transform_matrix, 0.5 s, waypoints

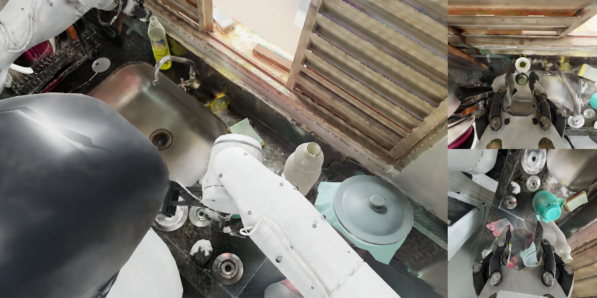R 248 -60 459, -7 12 -99, 85 53 0, 48. L 559 477 412, 57 2 -82, 3 -100 0, 26. Camera 125 -183 1179, 31 26 -92, 64 -77 0
right matrix: -0.523 0.849 -0.070 0.248 0.841 0.528 0.120 -0.060 0.139 0.004 -0.990 0.459; gripper: 0.048
left matrix: 0.820 0.034 0.571 0.559 0.027 -0.999 0.020 0.477 0.571 -0.001 -0.821 0.412; gripper: 0.026

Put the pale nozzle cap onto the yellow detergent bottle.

right matrix: -0.524 0.849 -0.070 0.248 0.840 0.529 0.119 -0.060 0.138 0.004 -0.990 0.459
left matrix: 0.821 0.032 0.570 0.574 0.026 -0.999 0.019 0.477 0.571 -0.001 -0.821 0.405; gripper: 0.000
